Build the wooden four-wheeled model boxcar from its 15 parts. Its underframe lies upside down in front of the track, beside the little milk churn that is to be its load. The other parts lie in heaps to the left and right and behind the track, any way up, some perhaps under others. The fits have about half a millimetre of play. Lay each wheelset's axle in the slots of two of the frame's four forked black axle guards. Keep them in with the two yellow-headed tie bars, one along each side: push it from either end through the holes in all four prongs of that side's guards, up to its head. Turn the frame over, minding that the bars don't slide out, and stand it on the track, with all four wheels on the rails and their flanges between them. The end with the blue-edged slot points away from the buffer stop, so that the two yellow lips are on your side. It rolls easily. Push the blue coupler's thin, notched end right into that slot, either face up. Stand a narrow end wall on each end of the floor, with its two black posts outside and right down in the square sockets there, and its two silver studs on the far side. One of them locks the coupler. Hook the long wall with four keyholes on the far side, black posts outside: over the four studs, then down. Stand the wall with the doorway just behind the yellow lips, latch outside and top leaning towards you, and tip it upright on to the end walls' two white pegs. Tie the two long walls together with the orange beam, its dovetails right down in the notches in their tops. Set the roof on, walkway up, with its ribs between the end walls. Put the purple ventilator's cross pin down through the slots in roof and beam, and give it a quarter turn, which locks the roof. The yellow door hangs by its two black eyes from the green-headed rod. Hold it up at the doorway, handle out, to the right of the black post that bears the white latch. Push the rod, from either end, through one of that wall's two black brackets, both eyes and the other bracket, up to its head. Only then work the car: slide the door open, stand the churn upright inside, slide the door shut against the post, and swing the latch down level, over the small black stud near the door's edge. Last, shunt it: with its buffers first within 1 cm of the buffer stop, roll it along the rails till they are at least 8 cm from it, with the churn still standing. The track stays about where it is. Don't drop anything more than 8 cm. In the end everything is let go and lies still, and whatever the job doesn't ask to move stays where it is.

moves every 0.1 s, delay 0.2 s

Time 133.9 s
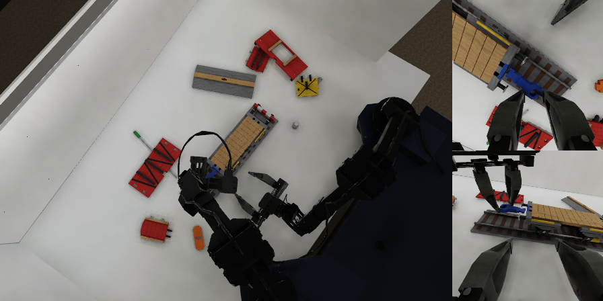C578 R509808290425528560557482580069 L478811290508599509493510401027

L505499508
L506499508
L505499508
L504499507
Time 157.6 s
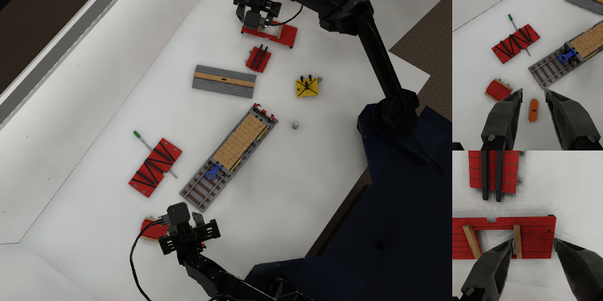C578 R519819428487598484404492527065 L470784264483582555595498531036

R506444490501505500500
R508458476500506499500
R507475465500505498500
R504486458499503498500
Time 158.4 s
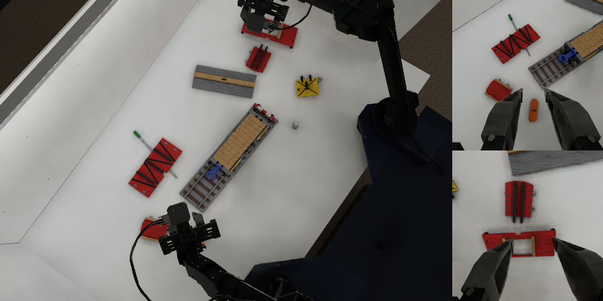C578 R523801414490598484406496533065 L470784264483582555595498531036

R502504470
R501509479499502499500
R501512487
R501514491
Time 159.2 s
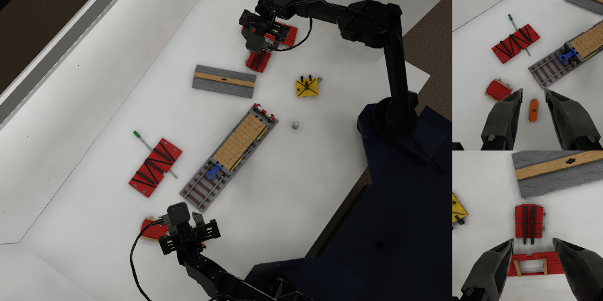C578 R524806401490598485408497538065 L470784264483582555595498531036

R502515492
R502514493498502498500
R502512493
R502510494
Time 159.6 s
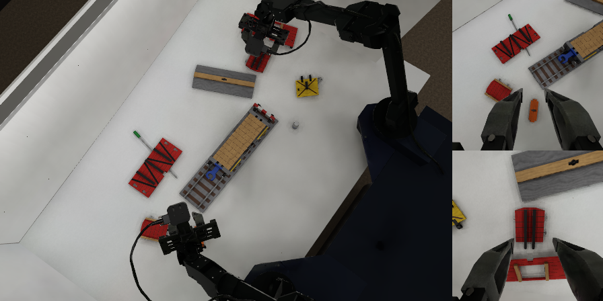C578 R523809399490598484408497539065 L470784264483582555595498531036

R503508495
R503507496
R503507496
R503507496
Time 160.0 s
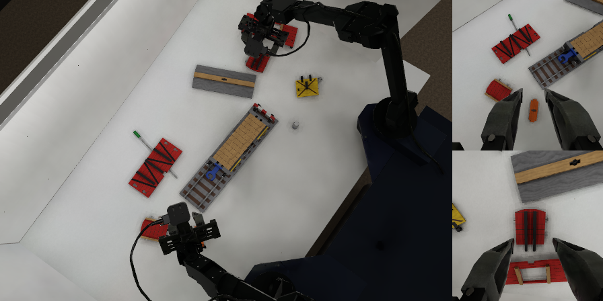C578 R523809399490598484408497539065 L470784264483582555595498531036

R502506498
R500503499
hold
hold
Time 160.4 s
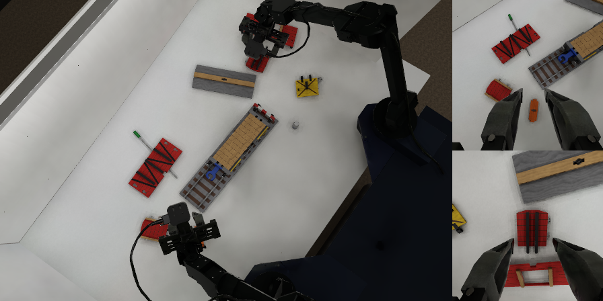C578 R524811398492598483408499540065 L470784264483582555595498531036

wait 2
R499507498
R499514496
R499516495
R499515496
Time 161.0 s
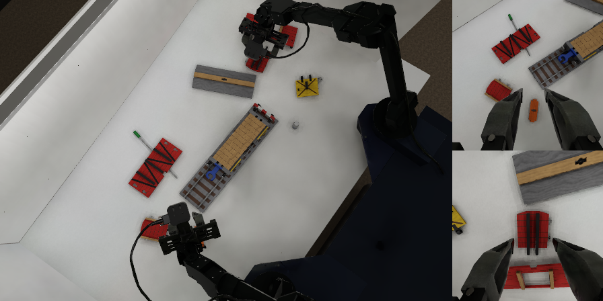C578 R524812398492598483408499540065 L470784264483582555595498531036

R499512497
R499508498
R500507498
R500508499
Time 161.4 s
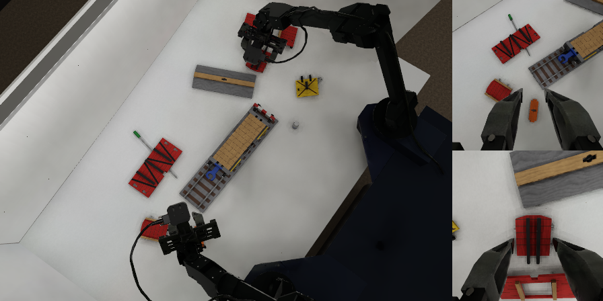C578 R523817396492598483408499540065 L470784264483582555595498531036

R500507499
R500508499
R500508499
R500505499
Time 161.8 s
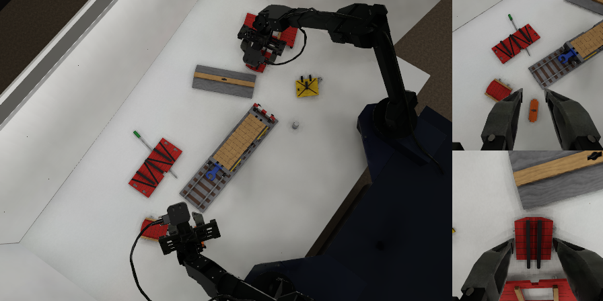C578 R523820396492598483409499540065 L470784264483582555595498531036

R500502499
hold
hold
hold
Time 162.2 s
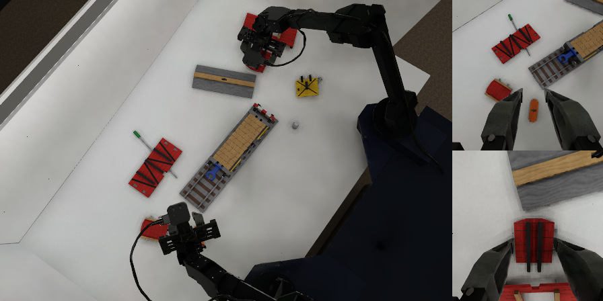C578 R523821396492598483409499540065 L470784264483582555595498531036

R500501500501500501460
R500501500501500501460
R500500500500499501460
R500500500500499500460
R500500500500500500460
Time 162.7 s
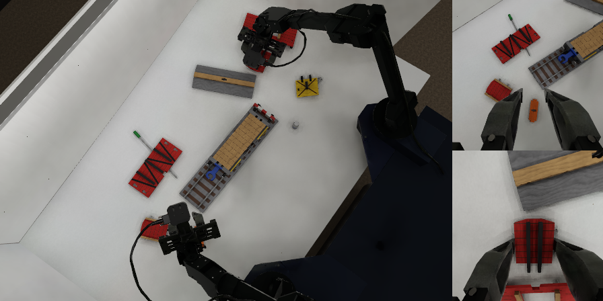C578 R523821396491598483408498540061 L470784264483582555595498531036

hold
hold
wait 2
R500485500 L503497503500507495489
R500470500 L506494506501514491489
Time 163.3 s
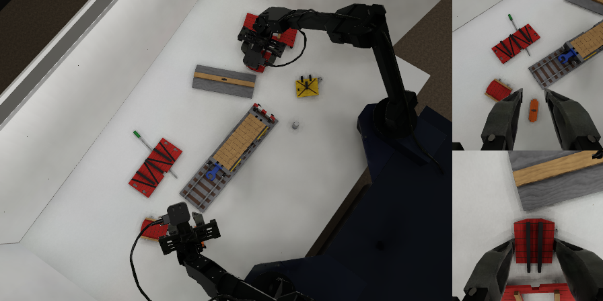C578 R523821396491598483408498540061 L470784264483582555595498531036

R498458502501501502490 L511486512502518489494
R494452503503503505490 L514479518502520489500
R490452498505507510490 L520472525502521488500
R487452490507511515490 L525467531502521488500
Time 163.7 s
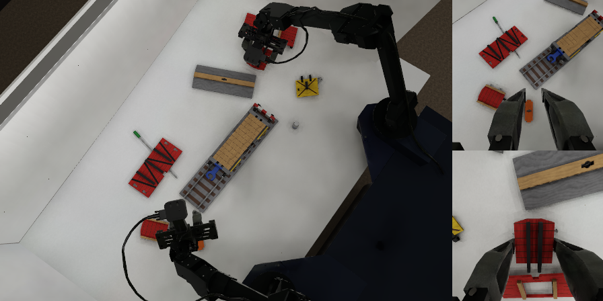C578 R523813395491598483409498541061 L473780267500581558598488516026

R486451477508512517490 L531463535502521488500
R487451467508512517490 L533460538502521488500
R488453457507511516490 L534459539502522488500
R491456453507510515490 L536459540502522488500
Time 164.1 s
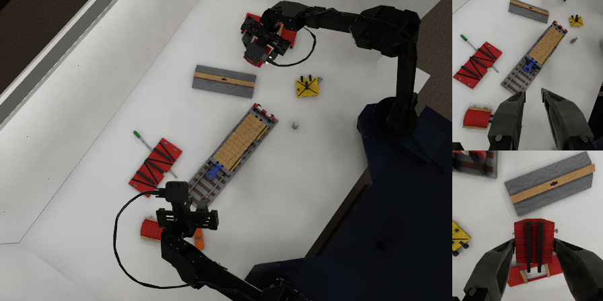C578 R520797389472596494417479552061 L483767279529577556595472489026

R494459451507509514490 L536461540503521488500
R495461450507509514490 L538463539503521488500
R496467455506507512490 L534469534503519489500
R498473461505506510490 L531474529503518490500
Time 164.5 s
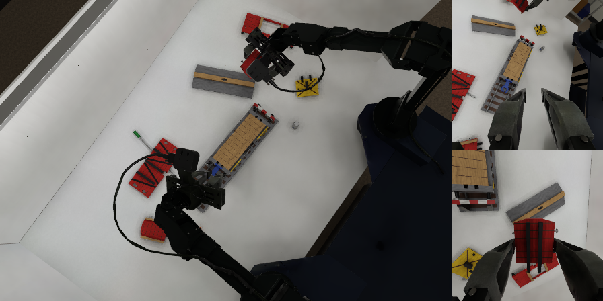C578 R518783371457590506430462560061 L495755292554570547584458466026

R499480473504504507490 L524481522502514492500
R498481474504504507490 L524486520502515491500
R499481471504505507490 L527489519503518489500
R499481467504504508490 L531498517503516491500
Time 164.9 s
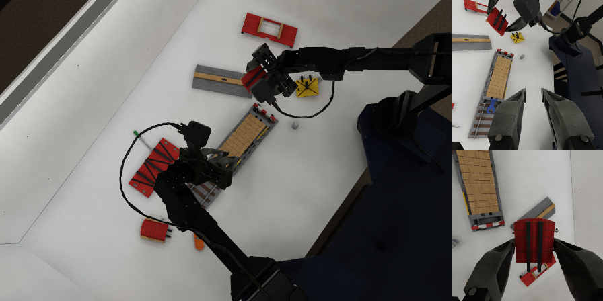C578 R518775359449585514438453563061 L503748301569562537571450451026

R498481467505503508490 L533507514503512493500
R499482469505504508490 L522505509503507497500
R499482468505504507490 L512501505502503498500
R500482466506504507490 L504499501
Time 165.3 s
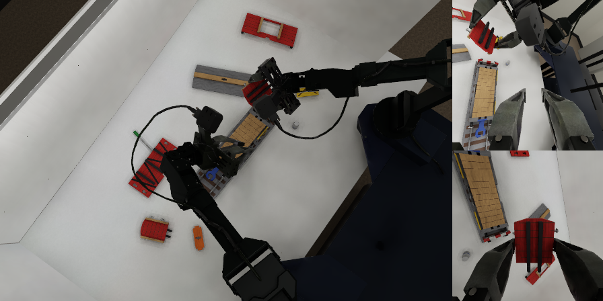C578 R518770348443580520447446565061 L512749305579555527559445441026

R500482465506505508490 L503498500
R500488478505502506490 L503498499
R500487478505503507490 L503498499
R501486475504506508490 L502498500
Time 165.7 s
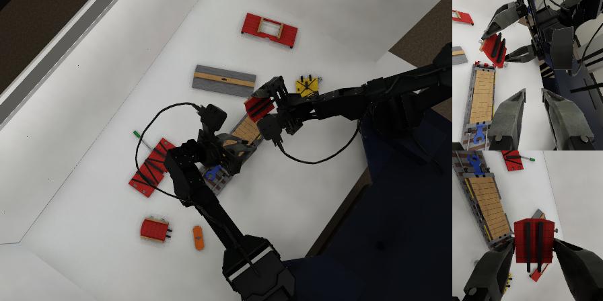C578 R519764336438573528456438565061 L513750306580554527558445440026

R501487473504504507490 L501498500
R500488473505504508490 L501498499
R500489478505506509490 L501498499
R499490478505506508490
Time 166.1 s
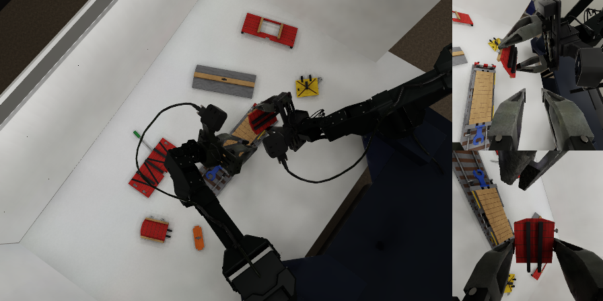C578 R520760327434567534465432565061 L514750306580554527557445439026

R498490479504504507490
R496491486503503506490
R496493489503504507490
R497494491503505507490
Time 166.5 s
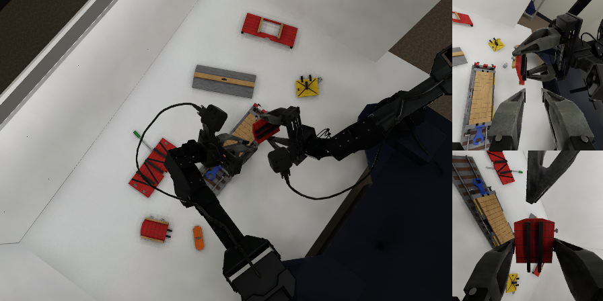C578 R522758320431559541474427563061 L514750306580554527557445439026

R498495490503504507490
R498495490502503507490
R497495491502503507490
R498497492503504506490
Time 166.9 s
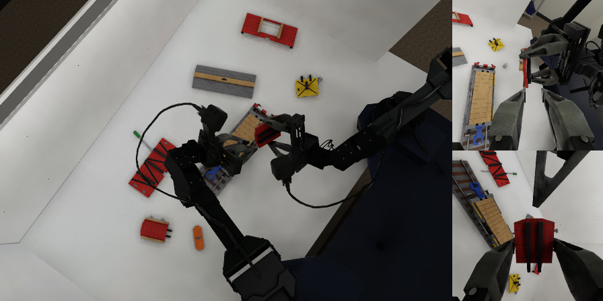C578 R523757317429553547483423562061 L514749306580554527557445439026

R498497493503504505490
R497496495502502504490
R495495496500501503490
R494495497
